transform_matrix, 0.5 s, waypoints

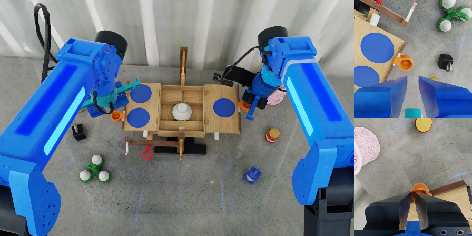R 517 -197 124, 11 11 -99, -90 43 -6, 6. L 467 173 164, 12 12 -98, -47 88 5, 17. Camera 145 4 802, 42 0 -91, 1 -100 1
right matrix: -0.419 -0.901 0.112 0.517 -0.897 0.430 0.105 -0.197 -0.143 -0.057 -0.988 0.124; gripper: 0.006
left matrix: -0.873 -0.472 0.120 0.467 -0.458 0.880 0.124 0.173 -0.164 0.053 -0.985 0.164; gripper: 0.017

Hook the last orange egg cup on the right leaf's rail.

right matrix: -0.428 -0.897 0.110 0.516 -0.893 0.438 0.106 -0.196 -0.144 -0.052 -0.988 0.114; gripper: 0.000
left matrix: -0.874 -0.472 0.120 0.467 -0.458 0.880 0.123 0.173 -0.163 0.052 -0.985 0.164
